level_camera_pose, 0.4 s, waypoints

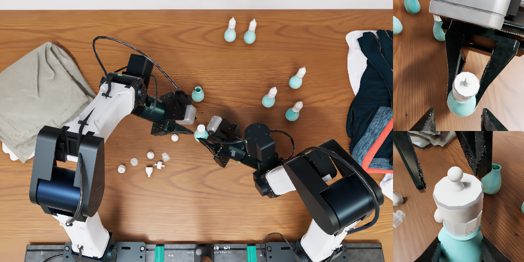R 23 838 281, -80 36 47, 51 1 86, 27. L -10 789 293, 79 59 -12, -18 3 -98, 38. Camera 908, 1 94 33, 100 -1 0
R506710320420536547551501586027 L498697323579559488482503402038

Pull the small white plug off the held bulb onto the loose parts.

R506710320419535547551502586016 L503694321581557488482504402038
